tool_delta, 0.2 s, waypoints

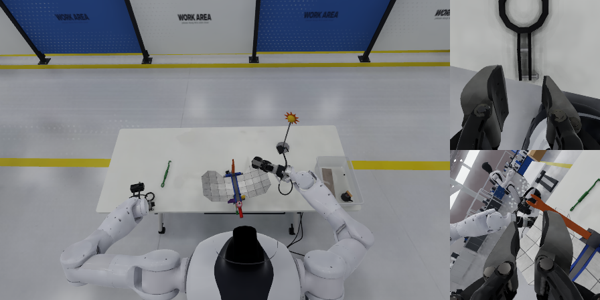R 110 1017 601, -93 -12 35, 12 80 59, 22. L -455 1273 488, -11 89 43, 97 0 25, 33. Camera 1335, -2 84 55, 100 3 0

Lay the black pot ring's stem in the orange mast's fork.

R500500500500500500501 L501499513500500500501
